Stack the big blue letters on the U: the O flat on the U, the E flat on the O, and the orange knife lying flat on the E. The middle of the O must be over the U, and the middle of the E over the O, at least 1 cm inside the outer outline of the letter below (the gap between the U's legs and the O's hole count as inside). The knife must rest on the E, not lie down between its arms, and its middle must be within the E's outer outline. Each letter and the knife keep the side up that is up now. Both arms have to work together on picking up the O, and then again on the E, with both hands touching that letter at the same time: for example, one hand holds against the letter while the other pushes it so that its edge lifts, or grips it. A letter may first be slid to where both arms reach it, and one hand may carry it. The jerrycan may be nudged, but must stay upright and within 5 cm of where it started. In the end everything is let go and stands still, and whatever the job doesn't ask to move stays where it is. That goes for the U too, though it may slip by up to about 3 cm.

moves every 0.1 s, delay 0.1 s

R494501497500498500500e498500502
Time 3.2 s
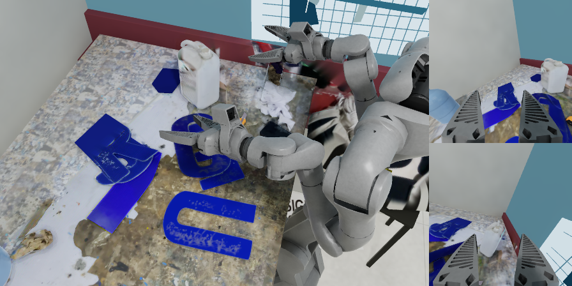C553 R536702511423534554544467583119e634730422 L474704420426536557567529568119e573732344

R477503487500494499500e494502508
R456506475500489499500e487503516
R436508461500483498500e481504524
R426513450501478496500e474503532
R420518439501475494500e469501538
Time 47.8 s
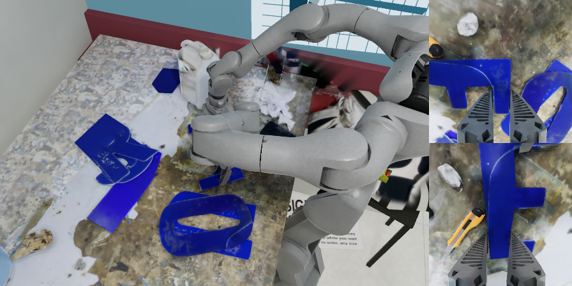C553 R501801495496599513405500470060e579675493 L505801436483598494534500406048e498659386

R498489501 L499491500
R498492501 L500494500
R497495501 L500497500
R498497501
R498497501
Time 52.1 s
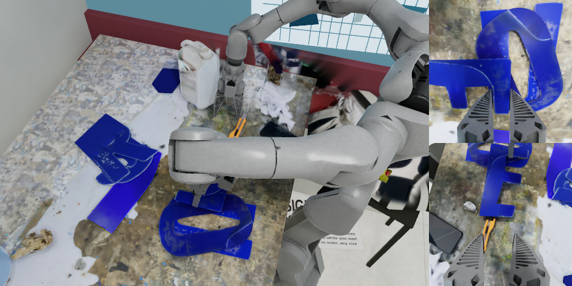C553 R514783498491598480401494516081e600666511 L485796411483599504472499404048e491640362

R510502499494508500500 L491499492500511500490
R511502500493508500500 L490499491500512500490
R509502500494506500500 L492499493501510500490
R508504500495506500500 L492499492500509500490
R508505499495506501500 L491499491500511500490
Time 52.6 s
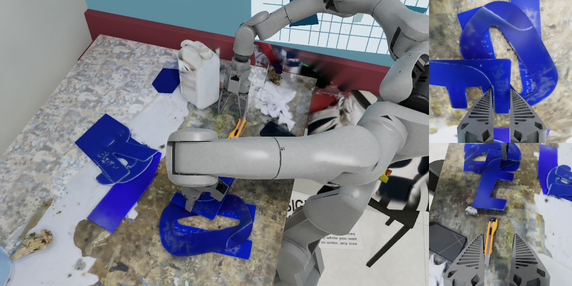C553 R518783498487595471405496530081e607668513 L481796406485599508454500411048e491637358

R509505500495506501500 L490499490500512500490
R508504499495505500500 L492499492500510500490e499500487
R506506499496504500500 L492499492500510500490e499502484
R506508499497504500500 L493501488500510499490
R507509499497504500500 L493502487500511499490
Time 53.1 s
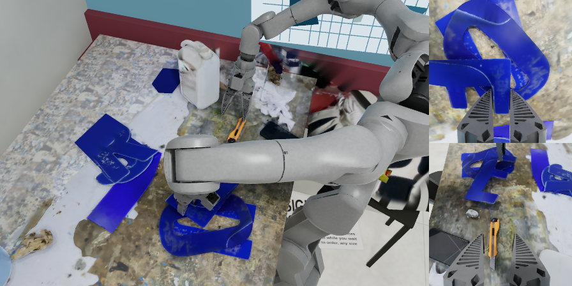C553 R521785499483593466408497538081e611670514 L476796402486598510439500420048e491636353

R506508499497503500500 L492500491500509500490
R504509499498502500500 L492499491500509500490
R504511499498502500500 L491500489500511500490e500503484
R504511498 L491500487499512500490e500505481
R504510498498501500500 L495502487499509499490
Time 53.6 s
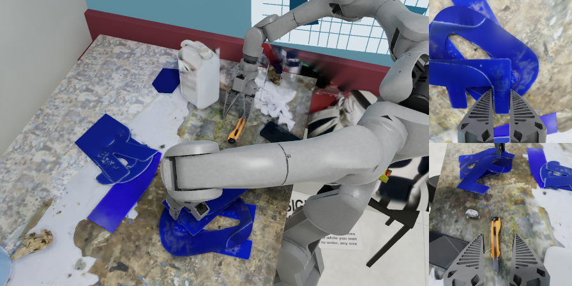C553 R523788499482591464410499543081e613673513 L471796398487598513426499433048e492635349

R503509498 L495502487499509499490
R503510498498501500500 L493501487499510499490
R503510497498502501500 L491500487500511500490e501503487
R503509497 L492500489500509500490e501505484
R503507497 L495502487499507499490
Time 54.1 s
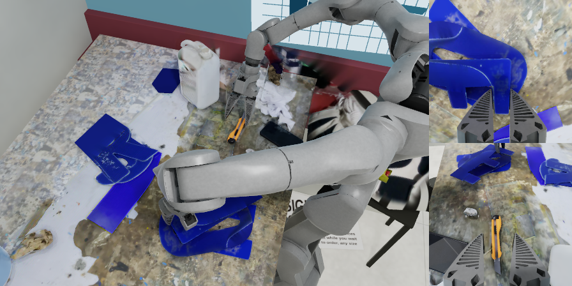C553 R524792500480590462411499545081e614676513 L467796392490598515415500447048e492636345

R502506497 L495504487499508499490
R502506498 L494504487499507500490
R501506497499501500500 L493502489499506500490e501505490
R501505497 L493502491500506500490e501506488
R501504497 L499504489499503499490
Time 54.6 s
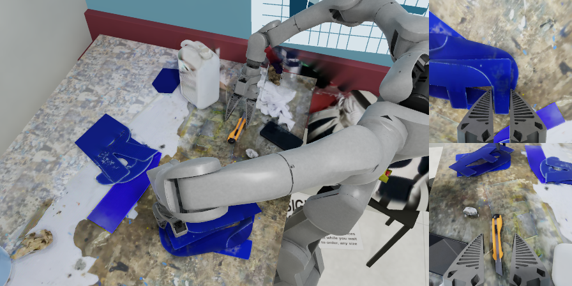C553 R525794500480590462411499546081e614677513 L464797388492598516409499458048e492637341

R500503498 L500504491
R500502497 L498505491499502499490
R500502497 L497506491499503500490e500507494
R500502497 L497505492e500507493
R500502497 L500505491499501499490
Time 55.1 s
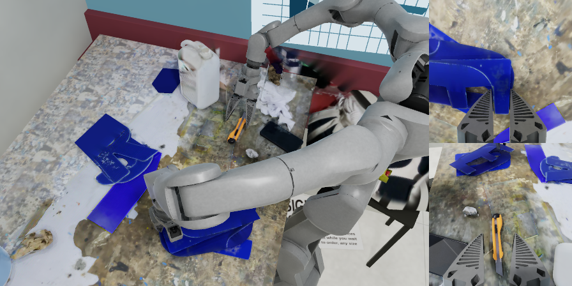C553 R525795500479590462411499546081e614677512 L462798386492598517408499461048e492639339

R500502497 L499504492
R500502497 L499504493499502500490
R500502498 L499504493
R500501498 L499504495
R500501498 L499503495500502499490
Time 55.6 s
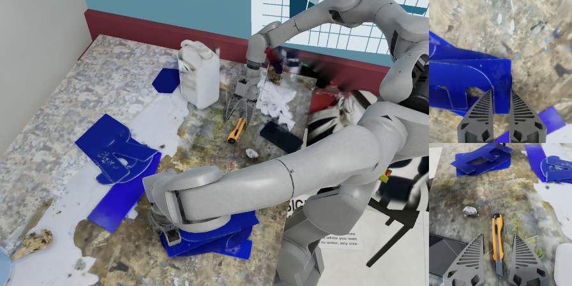C553 R525796499480590462411500546081e614677512 L461799383493598516407499463048e492640338

R500501498 L499503495
R500501498 L498503496e500505495
R500501498 L499503496e501505495
R500501498 L502504493
R500501498 L501503493498501500490
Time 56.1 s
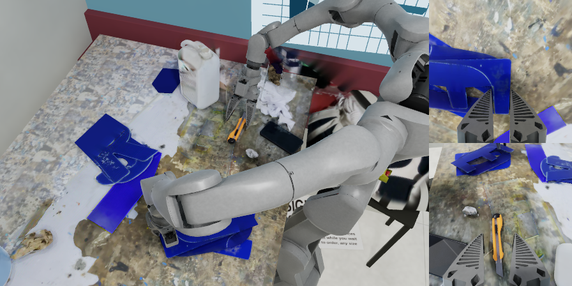C553 R525796499479590462411500546081e614678512 L460800383494598517407500464048e492641337

L500503494
L500503494
L500503494499502500490
L500503494
L499503495
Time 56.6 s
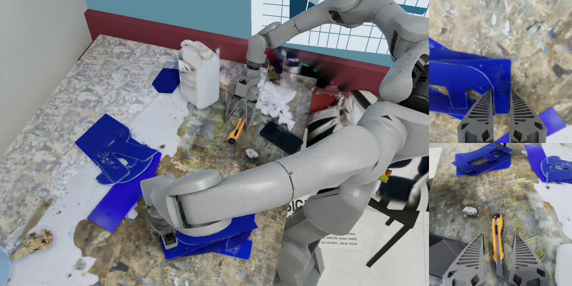C553 R525796499479590461411500546081e614678512 L459801381493598516406499465048e492642337

R500501500 L499502496
L500502496
L501502497
L501502498
L501502498
L500501498
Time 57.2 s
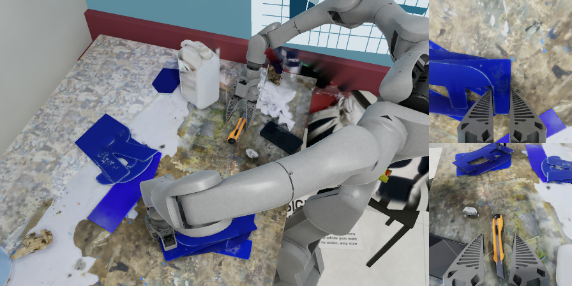C553 R525796499480590461411500546081e614678512 L459801381494598516406500465048e492642337

L500501498
hold
hold
hold
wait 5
R501503499500500500495 L500499500500501500520
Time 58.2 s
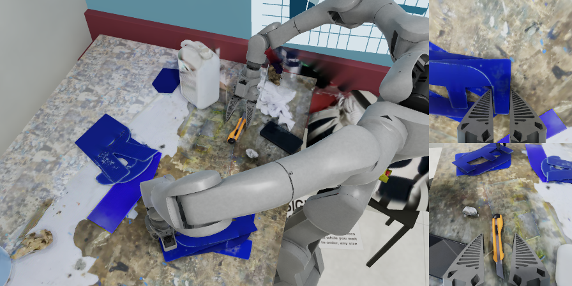C553 R525796499479590461411500546081e614678512 L459801380494599516406499466048e492642337

R502506497500501500495 L500497500500501500520
R502507498500501500493 L499491501500500500514
R503507499500500499493 L499486501
R502507501500500499493 L499485499
R501505499500500500493 L497485498501500500500
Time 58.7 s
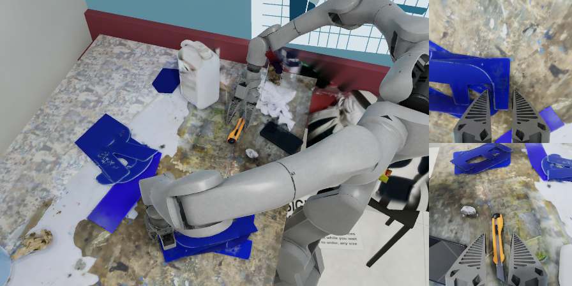C553 R525799499479590462412499547069e614679512 L459798381494599516406500466065e493640335

R502503499499500500493 L495485497
R502503499499500499493 L493485497502499501500
R502503500500500499495 L493485497e507497481
R501502499 L494485497502500501500e507498481
R501502500 L495487496
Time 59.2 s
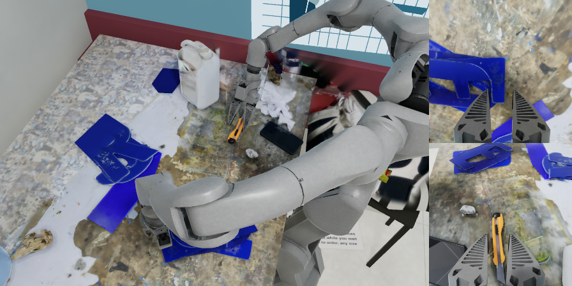C553 R525800498479590461412500547057e613680511 L456791379493598519406499467065e495637329

R501502500 L497491498
R501502500 L495490498502500500500
R501502501 L495489495502500500500
R501502501 L491486497503499501500
L491485498
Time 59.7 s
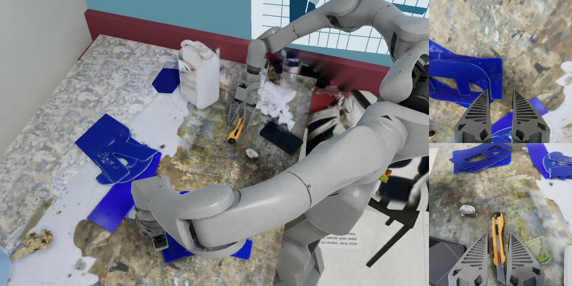C553 R525801498479590461412500547057e613681511 L454786378493597522406500467065e498636324

L492485497502499501500
R500501500 L492486496502499501500
L493486497502500501500
R501501500 L493487497502500501500
L494488498
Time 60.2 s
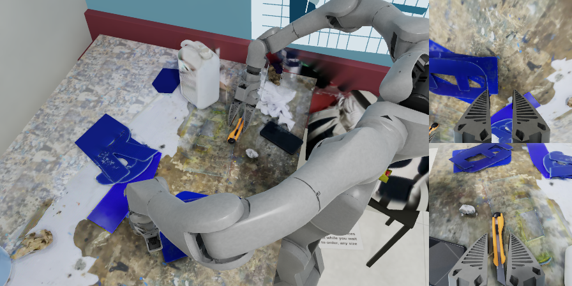C553 R525801498479590461412500547057e613681511 L450779376491596526406500467065e501634318

R501501500 L494489498502499501500
L494490497e507502488
L495491498502499500500
L496492498
R500501500 L495493497501500501500
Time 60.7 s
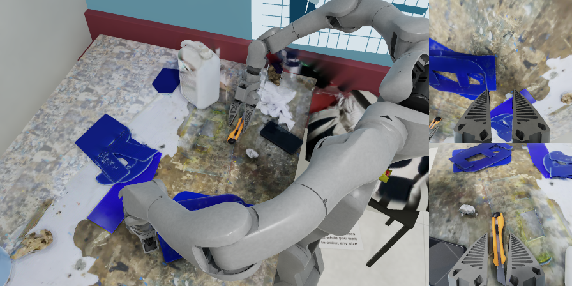C553 R525801498479590461412500547057e613681511 L448776375490595528406500466065e504634314

L496493497
L497493499
L498494499501499500500
L498496498
L497496498
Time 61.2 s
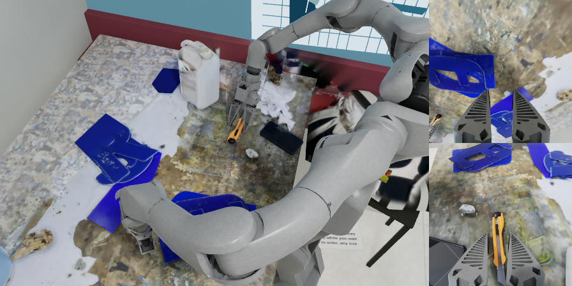C553 R525802498479590461412500547057e613681511 L446773374490595530406500466065e505635311

L497496498
L498496498500500501500
L498496498e504503494
L499496499
L499497499
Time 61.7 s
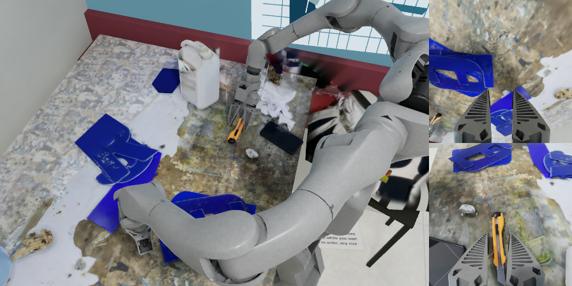C553 R525802498479590461412500547057e613681511 L445771374489595530406499467065e507635310

L500498499501500500500
L498497499
L498497500
L497496500
L498496500
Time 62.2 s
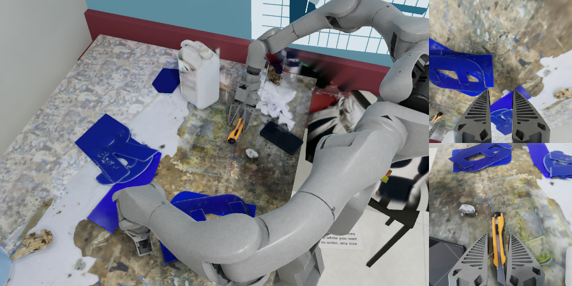C553 R525802498479590461412500547057e613681511 L445770373489594531406500467065e507636309

L498497499
L498497498
L498497498
L499498498501499500500
L499499498
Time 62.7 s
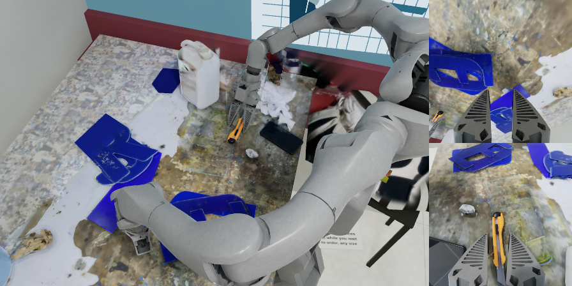C553 R525802498479590461412500547057e613681511 L444769373489594532406500467065e508636308

hold
hold
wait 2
R500500500500500500495
R500500500500500500495
R500500500500500500490
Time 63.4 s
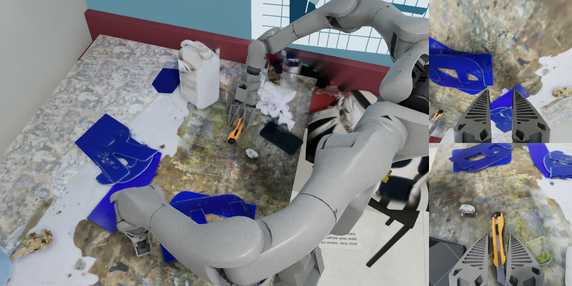C553 R525802498479590461412500547051e613681511 L444769373489594532406500466065e508636307

R500500501500500500490
R500500500500500500490
R501500500500500500490
R501500500500500500490
R501501500500500500490
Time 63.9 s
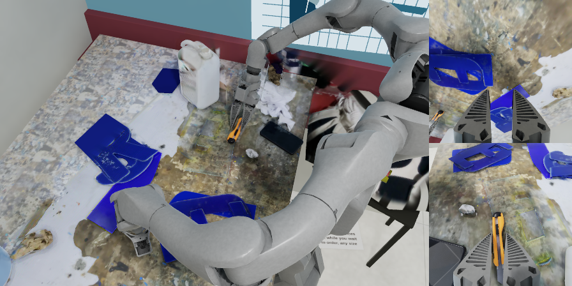C553 R525801498479590461412500547031e613681511 L444769373489594532406500466065e508636307

R501501500500500500490
R501500500500500500490
R501500501500500500495
R501500501500500500495
R501500501500500500495
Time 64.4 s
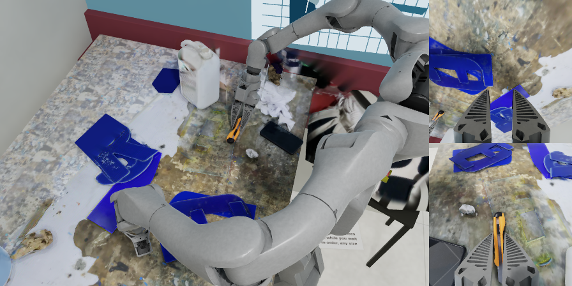C553 R525801498479590461411500547027e613681511 L444769373489594532406500466065e508636307

R501501501500500500505
hold
hold
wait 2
R501488499500501500500
R500475497500502500500
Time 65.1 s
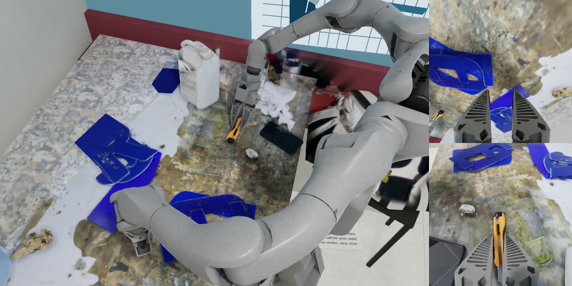C553 R526800497480590461411500546027e614679512 L444769373489594532406500466065e508636307

R497464491500506500500
R497461483500510500500
R498459478501512500500
R498457476501513500500
R498457474501513500500
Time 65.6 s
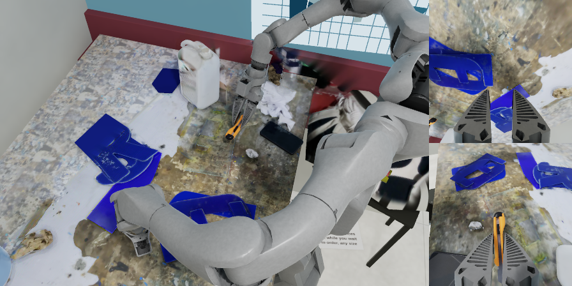C553 R525784488475590464419501559027e622670516 L444769373489594532406500466065e508636307

R498457474501513501500
R499474486500507501500
R500491499
R499498502
R499498501
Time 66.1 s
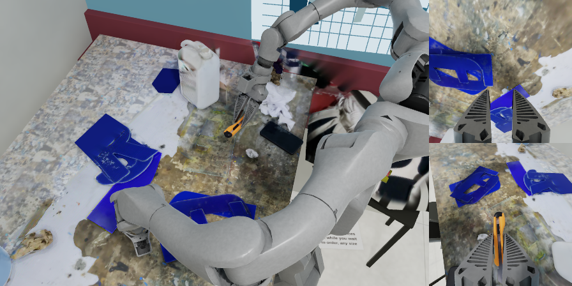C553 R524772480470590468428500569027e627664517 L444769373489594532406500466065e508636307

R499498500
R499498500
R499498500
R499498500
R499498500
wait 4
R498500497e498500500
R491501489499500501500e492500500
R482504477499500502500e483502499
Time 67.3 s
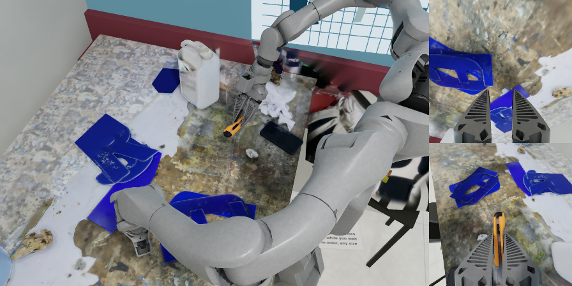C553 R522771478469589467428500570027e624664517 L444769373489594532406500466065e508636307

R475507465498500503500e475504497
R471509453496500503500e469506495
R467510444496501504500e463507492
R467513436496502504500e458509488
R469515430496503502500e454511484
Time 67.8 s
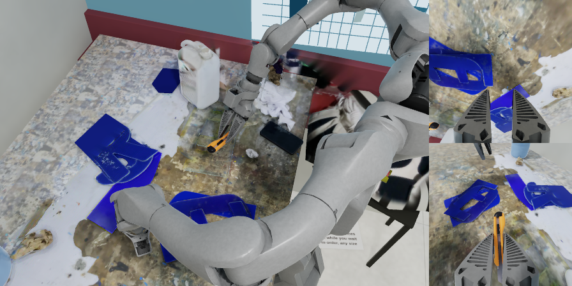C553 R506774455461585464431499572027e609666513 L444769373489594532406500466065e508636307

R472516426496504501500e452513479
R477517423496505501500e453514474
R484519422497505500500e454515469
R492521425499506499500e456516465
R499521428500507498500e459516461
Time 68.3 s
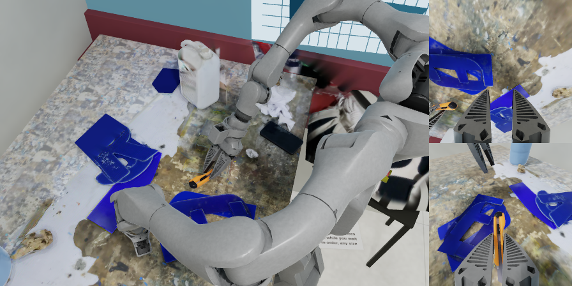C553 R495781423456582464440503580027e588671502 L444769373489594532406500466065e508636307

R507520432501506496500e464516459
R513519438503506496500e468515458
R518517445504506496500e474513459
R522515452504504496500e479512461
R522513461504504496500e484510466
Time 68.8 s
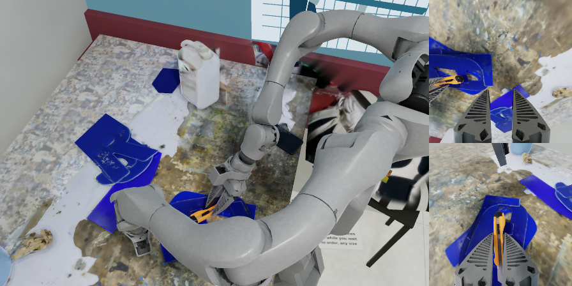C553 R500791393458587475453502588027e572678482 L444769373489594532406500466065e508636307

R521510470503503496500e488508471
R517508478503502497500e492506479
R510505487e496504487
R505503493e499502494
R502503498
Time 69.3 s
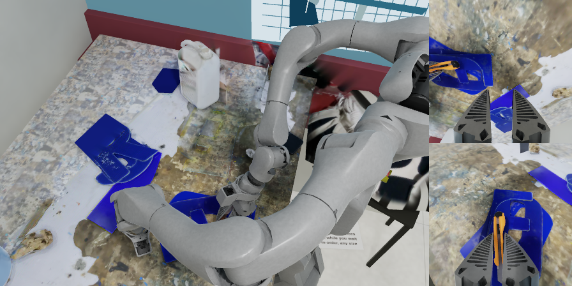C553 R506793384460590481456500590027e567681472 L444769373489594532406500466065e508636307

R502502500
R502502500
R502502500
R501502500
R501502500
R502502500
R502502500
R501502500
R501502500
R502502500
R502502500
R502502500
R502502500
R502502500
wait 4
R500501500
R500502500
R499503499
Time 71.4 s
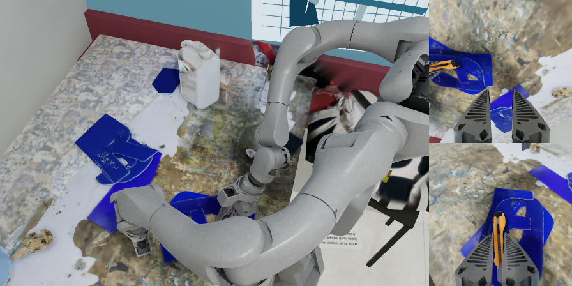C553 R507794384461590481456500590026e567681472 L444769373489594532406500466065e508636307

R499503499
R499502498
R499502498
R499503499
R499502499
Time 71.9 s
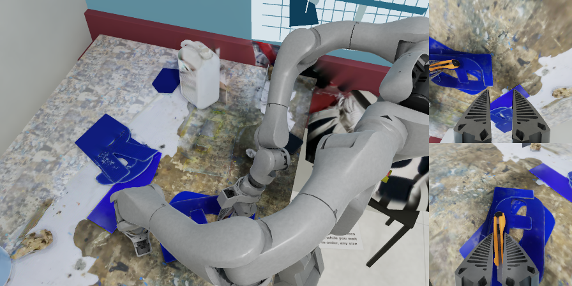C553 R507796384461590481456500590026e568682471 L444769373489594532406500466065e508636307

R499501499
R499502498
R499502498
R499502498
R499502499
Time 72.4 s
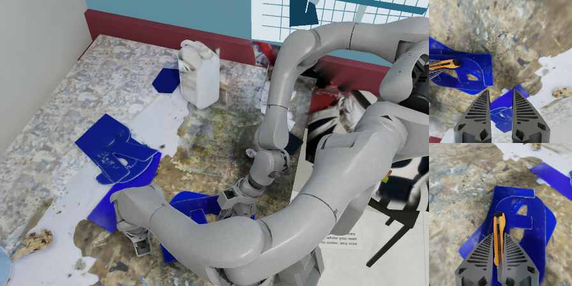C553 R507797384461590481456500590026e568683471 L444769373489594532406500466065e508636307

R499503499
R499503499
R499501498
R499501498e503506500
R499501499e503506501
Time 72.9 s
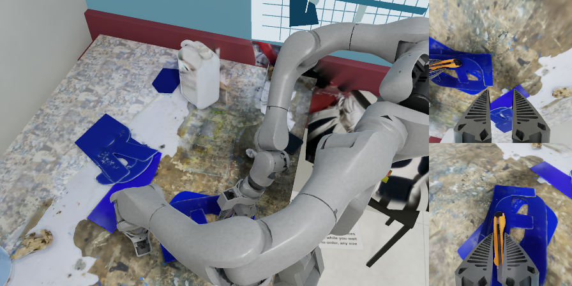C553 R507798383461590481456500590026e568683470 L444769373489594532406500466065e508636307

R500502501
R498501501
R498501501
R500500500
hold
hold
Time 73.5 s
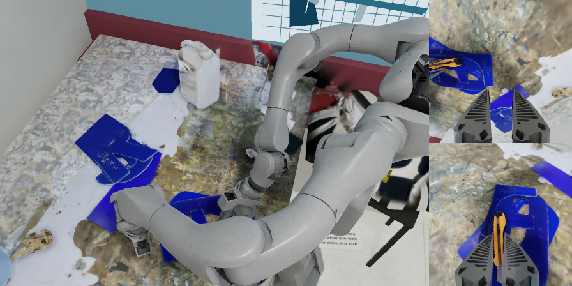C553 R507799383461590481456500590026e569685470 L444769373489594532406500466065e508636307

hold
R500498500500500500535
R500498500500500500535
R499492500500500500520
R498487500
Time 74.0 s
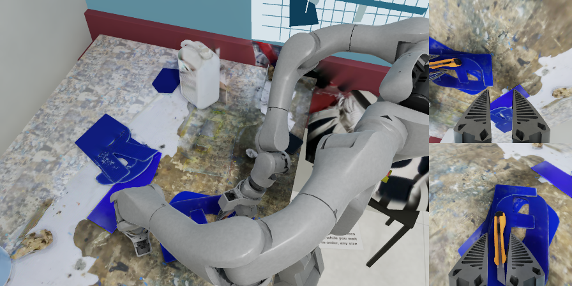C553 R508798383461590481456500590058e569685471 L444769373489594532406500466065e508636307

R498480503
R499476504
R501469509
R504463513
R506457517
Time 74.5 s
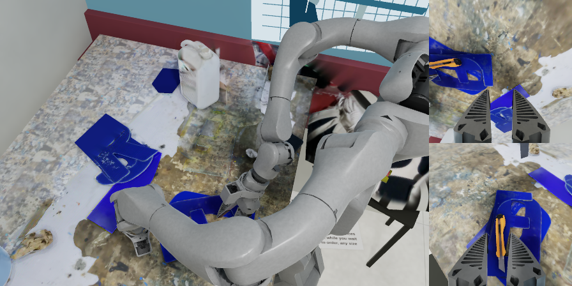C553 R510787384461590480456501590059e568678474 L444769373488594532406500466065e508636307

R507455519e498456522
R502473514e498467512
R494489507
R498498502
hold
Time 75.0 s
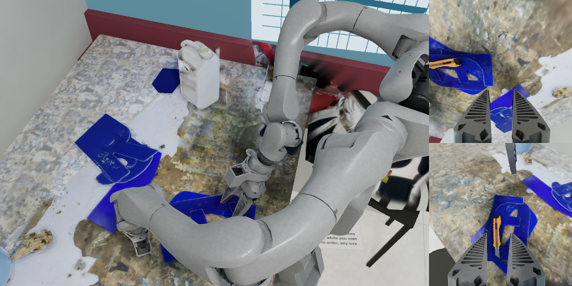C553 R512774389461590481456500590059e567667481 L444769373488594532406500466065e508636307

hold
hold
hold
hold
hold
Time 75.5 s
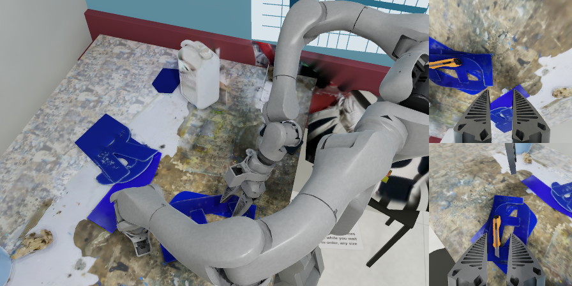C553 R512774389461590481456500590059e567666481 L444769373488594532406500466065e508636307

hold
hold
hold
hold
hold
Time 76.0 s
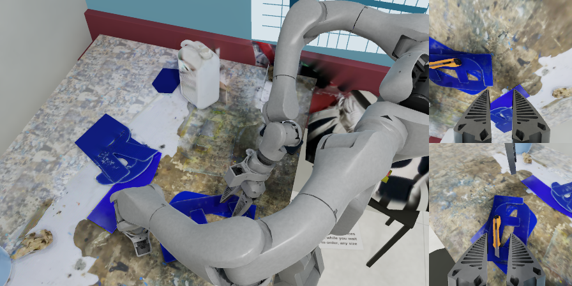C553 R512774389461590481456500590059e567666481 L444769373488594532406500466065e508636307

hold
hold
hold
hold
hold
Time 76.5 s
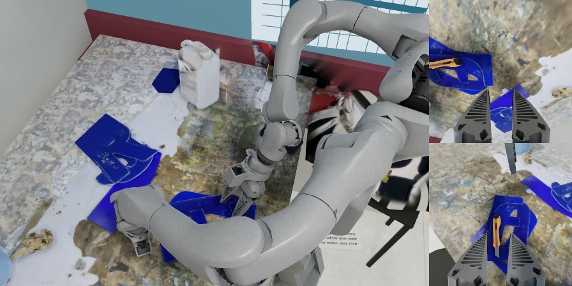C553 R512774389461590481456500590059e567666481 L444769373488594532406500466065e508636307

done
